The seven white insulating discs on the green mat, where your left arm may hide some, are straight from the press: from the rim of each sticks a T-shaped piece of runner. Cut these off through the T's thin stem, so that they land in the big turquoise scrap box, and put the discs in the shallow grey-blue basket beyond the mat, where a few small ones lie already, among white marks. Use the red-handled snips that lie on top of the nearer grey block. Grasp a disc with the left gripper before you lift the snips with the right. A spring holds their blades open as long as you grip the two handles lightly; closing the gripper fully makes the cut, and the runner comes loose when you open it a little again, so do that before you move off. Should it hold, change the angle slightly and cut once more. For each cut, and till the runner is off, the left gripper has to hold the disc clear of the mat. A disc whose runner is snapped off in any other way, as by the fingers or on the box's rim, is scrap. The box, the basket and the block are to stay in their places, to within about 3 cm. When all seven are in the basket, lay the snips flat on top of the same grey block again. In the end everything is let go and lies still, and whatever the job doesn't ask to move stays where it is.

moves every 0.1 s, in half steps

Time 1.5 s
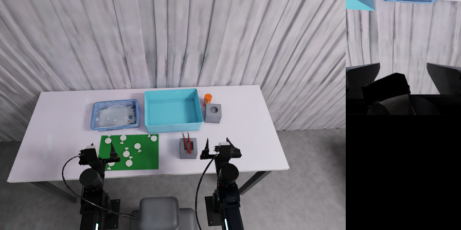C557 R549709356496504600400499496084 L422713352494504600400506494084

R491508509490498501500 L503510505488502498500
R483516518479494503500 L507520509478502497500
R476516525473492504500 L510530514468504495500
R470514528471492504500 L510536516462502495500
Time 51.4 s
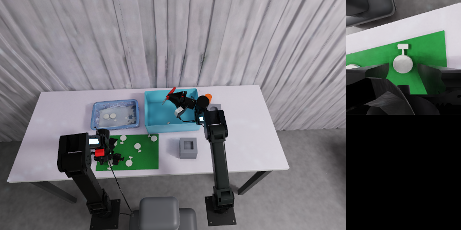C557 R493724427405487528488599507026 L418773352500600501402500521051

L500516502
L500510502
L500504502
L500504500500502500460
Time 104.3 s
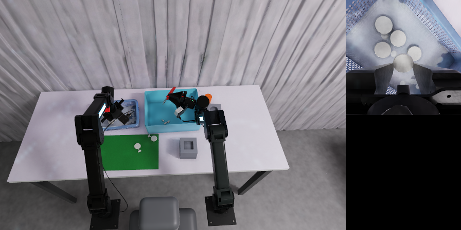C557 R493724428405486528488599507026 L417762420500597526564480574034

L497530490482504501490
L499524490484504502490
L499518490488502500490
L501516490488502500490
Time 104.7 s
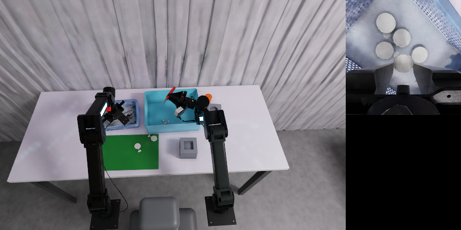C557 R493724428405486528488599507026 L417766420499598519565486575034

L501516492488502500490
L501518492488502500490
L501516490488502500490
L501510490492502499518
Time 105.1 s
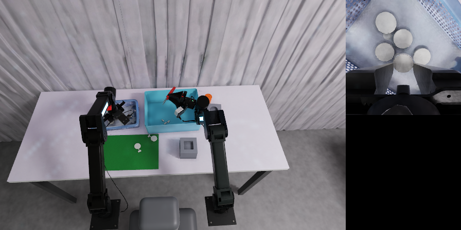C557 R493724428405486528488599507026 L416769420499599514565490576035

L503504490494502499518
L503502492496502499515
L503500492
L503502492
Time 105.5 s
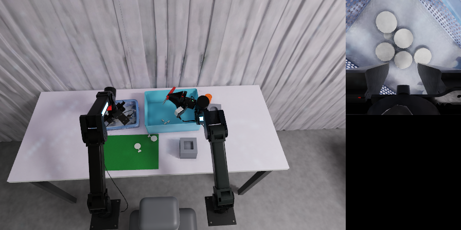C557 R493724428405486528488599507026 L416769420499599514565490576051

L503502492
L503502494
hold
hold
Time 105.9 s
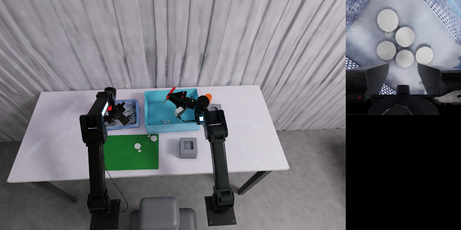C557 R493724428405486528488599507026 L416769419499599512565491576051

hold
hold
L502466498500504500500
L503434496498508500500
L522410475496514499500
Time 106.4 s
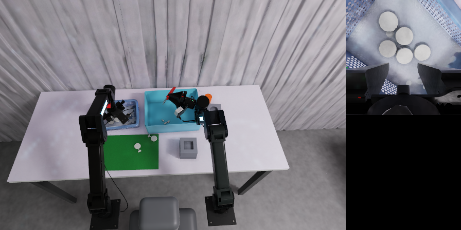C557 R493724428405486528488599507026 L417762418499599511567492574051

L539404453494518499500
L553440439494520499500
L554474437494516499500
L549492440496514499500
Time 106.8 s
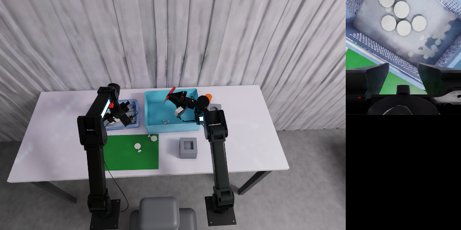C557 R493724428405486528488599507026 L426752407500600507576496565051

L529490468500508500500
L531492470502508498500
L539498457500510500500
L549498444498512500500
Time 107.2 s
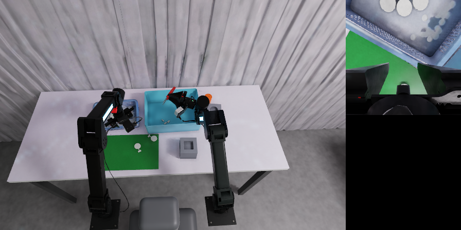C557 R493724428405486528488599507026 L433752398500600505580497560051

L535494467502508498500
L533496468502506498500
L534500459500508500500
L549502444498510500500
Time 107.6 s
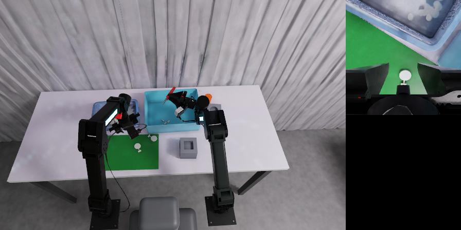C557 R493724428405486528488599507026 L440752389501600503584498555051

L533500466502506500500
L528512472502506500500
L529524466500508500500
L534526460498510500500
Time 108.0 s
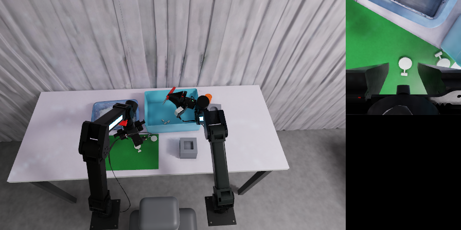C557 R493724428405486528488599507026 L447756381501600501587499549051

L526534473500508500500
L516540486502506500500
L511540492502506500500
L509526495
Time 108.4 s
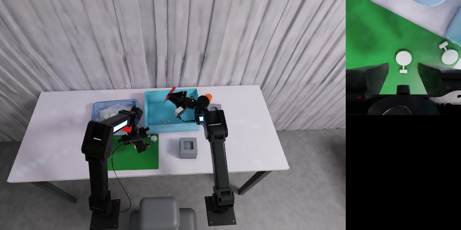C557 R493724428405486528488599507026 L450764377500600500589500545051

L504520501
L502522502502502500500
L500522500
L500518500500504500500
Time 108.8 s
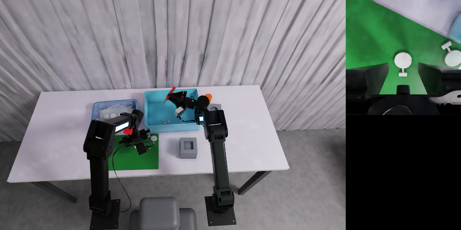C557 R493724428405486528488599507026 L451768377500600500590500544051

L500514502
L500514500
L500514500
L500514500
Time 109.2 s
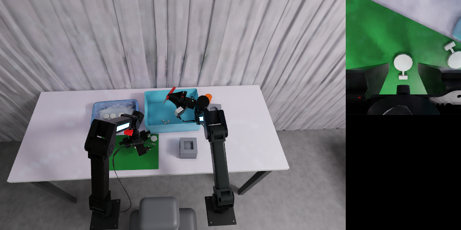C557 R493724428405486528488599507026 L451771377500600500590500543051

L500506502
L500502502
hold
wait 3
L500504500
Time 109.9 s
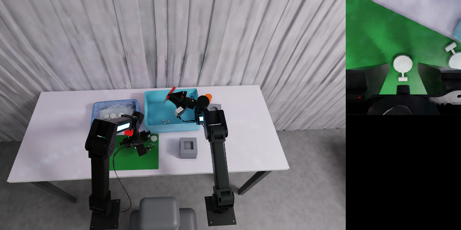C557 R493724428405486528488599507026 L451772377500600500590500543051

L500510500
L500514500
L500516500
L500514500
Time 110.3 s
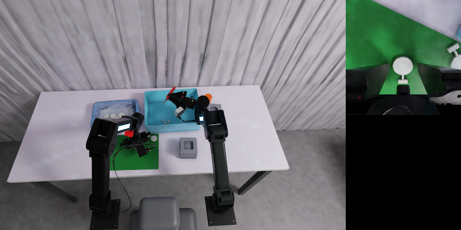C557 R493724428405486528488599507026 L451774377500600500590499543051

L500508500
L500504500
L500504500500502500460
L500504500500502500460
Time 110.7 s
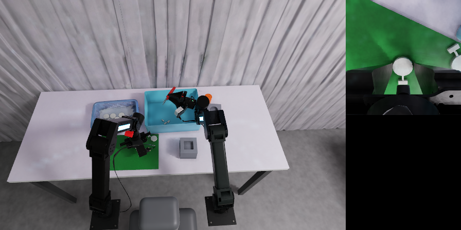C557 R493724428405486528488599507026 L451774377500600501591499542036

L500504500500500500462
L500504498500500500466
L500504498500500500466
L500504498498500500466
L500504498
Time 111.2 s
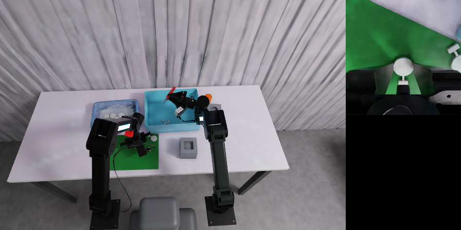C557 R493724428405486528488599507026 L451774377500600501591499542034

hold
L500504498
L500504498
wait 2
L500504498
L500504498
L500482500502500500490
L502462500
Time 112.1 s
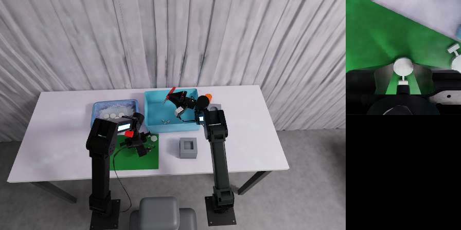C557 R493724428405486528488599507026 L451773377500600501591499542034

L507432507513496496490
L512414514525492492490
L517418521534488487490
L521430525537488485490
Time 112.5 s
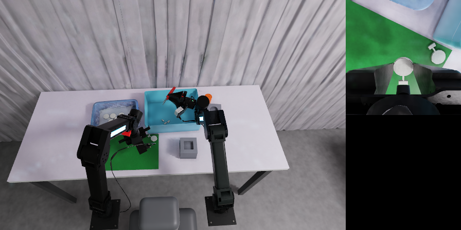C557 R493724428405486528488599507026 L453759379505598517589487545034

L523438526537488481490
L524436528537488479490
L526436532538488477490
L526438532538488475490
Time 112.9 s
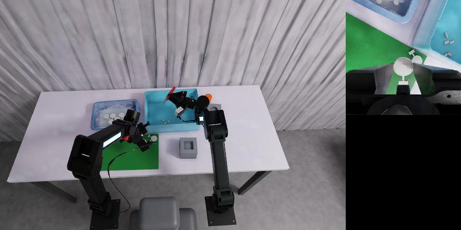C557 R493724428405486528488599507026 L457749383515591539583467545034

L526442532538488473490
L526442532539490471490
L527444534537490469490
L527446534537492469490
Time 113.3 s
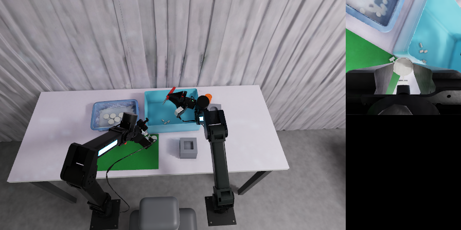C557 R493724428405486528488599507026 L461741387525577558573445541034

L529448535535492467490
L529448535535494467490
L529448535535494465490
L527448534537496465490
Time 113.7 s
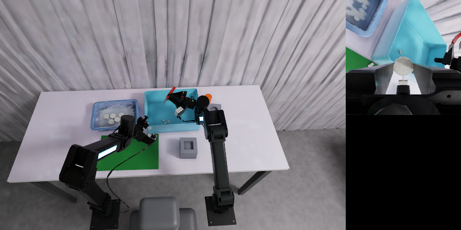C557 R493724428405486528488599507026 L465735392536559572560426531034

L529450535536496463490
L527452534536498463490
L528452532534498460490
L528452532534500460490
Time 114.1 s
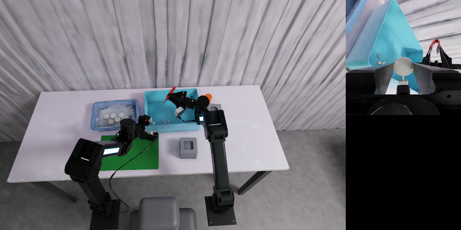C557 R493724428405486528488599507026 L470732397545537581543411517034

L529450537534500460490
L531450539534502460490
L534450541532502462490
L530454541527502468490
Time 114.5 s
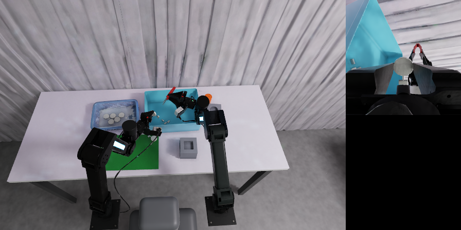C557 R493724428405486528488599507026 L475728404551513585523403501034

L525460534520502475490
L515468522515500482490
L514474518510500487490
L511480520507500491490
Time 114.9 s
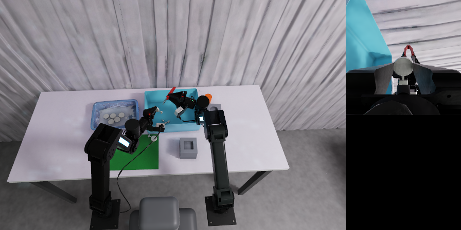C557 R493724428405486528488599507026 L479725409553503585515401495034

L509482520505500493490
L508484515503498494490
L508486513503498494490
L508488515
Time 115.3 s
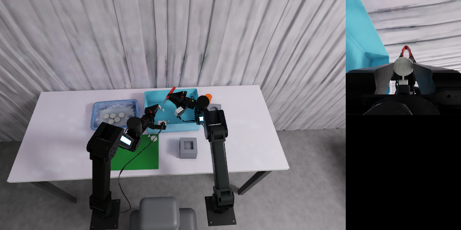C557 R493724428405486528488599507026 L481724411553502585514401493034

L506490515
L502488512
L499490508
L497490504
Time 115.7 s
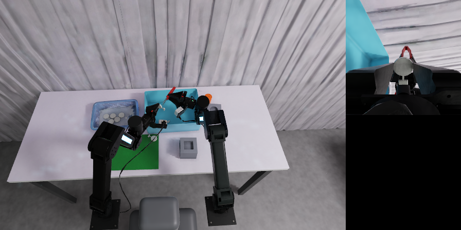C557 R493724428405486528488599507026 L482724413553502585513401493034

L497490504
L497488504
L497488504
L498490502
L500492502
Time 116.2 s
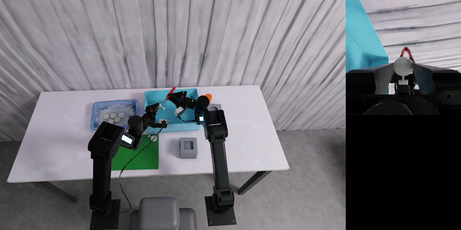C557 R493724428405486528488599507026 L482724413552501585512401494034

L500492500
L500494500
hold
hold
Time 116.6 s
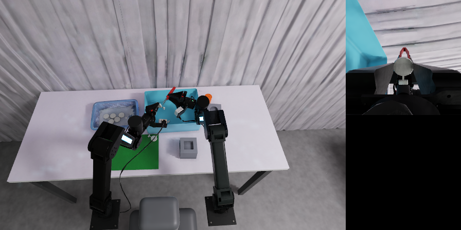C557 R493724428405486528488599507026 L482723413552500585512401493034

hold
L502498512
L503498523
L503504521
L504512517
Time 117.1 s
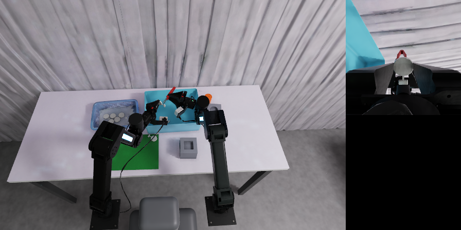C557 R493724428405486528488599507026 L482722417552499585511401491034

L506510515
L508508515
L506510511
L506510511
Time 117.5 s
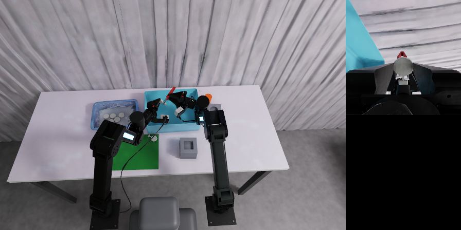C557 R493724428405486528488599507026 L484722419552499585511401492034

L508510511
L508508511
L505510507
L502510502
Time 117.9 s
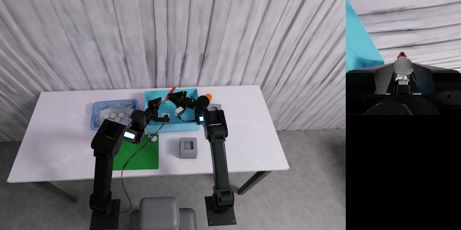C557 R493724428405486528488599507026 L485722421552499585512401492034

R500500500500500500474 L500510502
R500500500500500500474 L500510502
R500500500500500500483 L500508500
R500500500500500500484 L500508502
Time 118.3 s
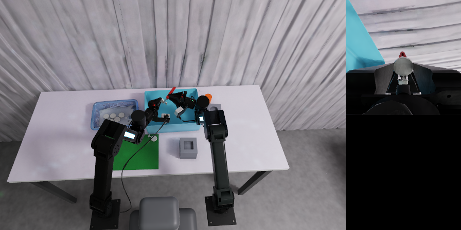C557 R493724428405486528488599507017 L485722421552499585511401492034

R500502500500500500484 L500508502
R500500500500500500514 L498506500
R498500498 L498506500
R498500498500500500496 L498506500
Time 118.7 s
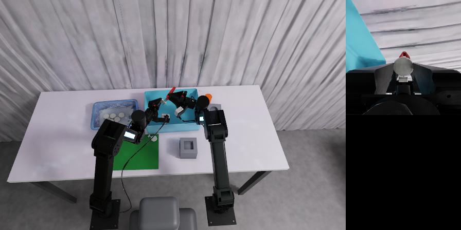C557 R493724428405486528488599507028 L485723421552500585512401493034

R498500498500500500487
R498500500500500500491
hold
hold
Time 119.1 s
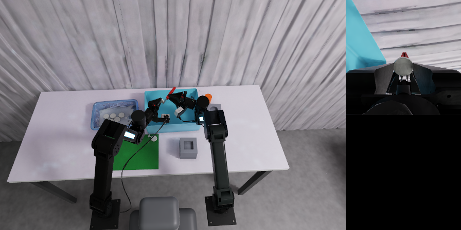C557 R493724428405486528488599507020 L485723421552500585512401493034

hold
hold
hold
hold
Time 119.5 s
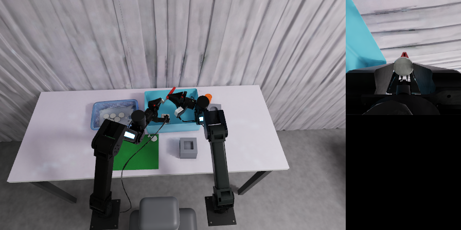C557 R493724428405486528488599507020 L485723421552500585512401493034

hold
hold
hold
R502498500500500500506 L490498482
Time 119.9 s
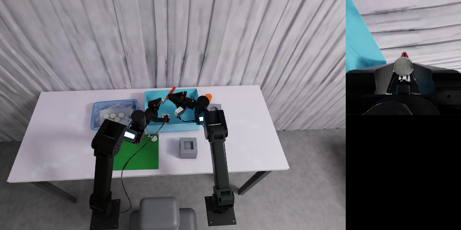C557 R493724428405486528488599507021 L484723420552501585512401493034

R502500500500500500506 L481498465
L459500460497498508490
L443504463492496515490
L458506480492496513490
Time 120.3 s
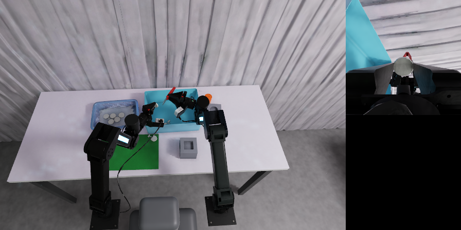C557 R493724428405486528488599507026 L476723414549505587517402496034

L462516498485494518490
L450526507478492527490
L434530513473490532490
L430534512469490534490
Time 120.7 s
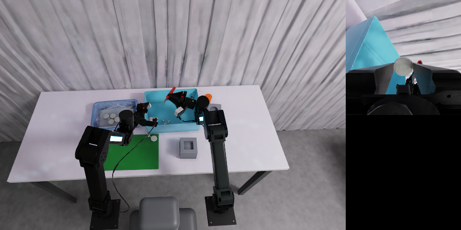C557 R493724428405486528488599507026 L466727415542524587533406510034

L432538508467492534490
L430538508465492533490
L430538508465494533490
L430540506463494531490
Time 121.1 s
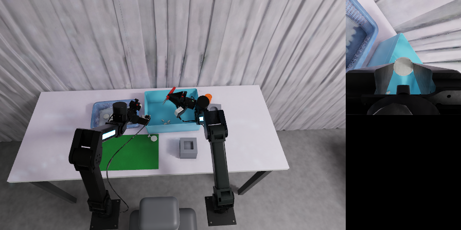C557 R493724428405486528488599507026 L452732418530548582549418530034

L433542502461496529490
L435546501459498528490
L439550499458498526490
L444554498458498526490
